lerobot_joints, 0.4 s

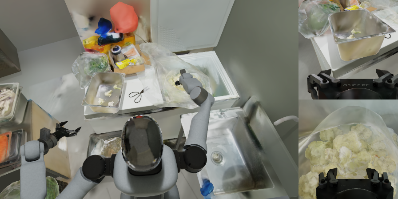R joints -157 -70 64 38 137 -28 4, 786 -353 -66, 52 -7 -85, 1 -100 10, 67. L joints 144 -49 -114 -123 -55 33 49, 319 443 185, 75 -34 -57, -43 -90 -3, 102. Camera -195 -17 1185, 55 -2 -83, -7 -100 -2
{"right_j1.pos": -156.9, "right_j2.pos": -70.3, "right_j3.pos": 63.9, "right_j4.pos": 37.8, "right_j5.pos": 136.7, "right_j6.pos": -28.1, "right_j7.pos": 4.2, "right_grip.pos": 66, "left_j1.pos": 144.1, "left_j2.pos": -49.2, "left_j3.pos": -114.4, "left_j4.pos": -122.5, "left_j5.pos": -54.9, "left_j6.pos": 32.8, "left_j7.pos": 49.4, "left_grip.pos": 100}

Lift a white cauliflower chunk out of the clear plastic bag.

{"right_j1.pos": -143.7, "right_j2.pos": -63.2, "right_j3.pos": 63.9, "right_j4.pos": 50.6, "right_j5.pos": 134.6, "right_j6.pos": -29.2, "right_j7.pos": 0.5, "right_grip.pos": 25, "left_j1.pos": 147.2, "left_j2.pos": -33.6, "left_j3.pos": -121.6, "left_j4.pos": -126.5, "left_j5.pos": -59.9, "left_j6.pos": 34.1, "left_j7.pos": 41.6, "left_grip.pos": 100}
